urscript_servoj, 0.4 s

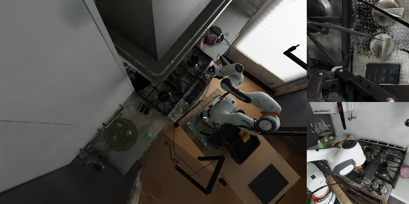R joints 6 -56 -52 -164 -37 133 -116, 311 -198 115, 33 7 -94, -91 -23 -33, 88. Camera 247 560 1503, 14 -11 -98, -62 -78 0
servoj([0.1072, -0.9769, -0.9009, -2.8647, -0.6414, 2.3127, -2.0258])
rq_move(0)

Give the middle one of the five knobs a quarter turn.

servoj([0.1030, -0.9844, -0.8869, -2.8712, -0.6281, 2.3099, -2.0022])
